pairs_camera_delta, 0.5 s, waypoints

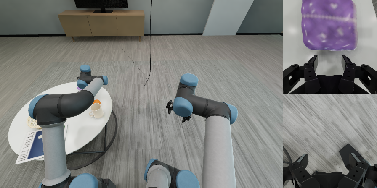R 214 139 744, 0 70 71, 76 46 -46, 85. L -505 -36 1192, -20 59 78, 56 -59 59, 50. Camera 881, 0 -70 -72

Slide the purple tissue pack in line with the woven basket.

R: position x=+0 y=+0 z=+0 | L: position x=-19 y=+5 z=+25 rotation rx=+0.0 ry=-1.7 rz=-1.7
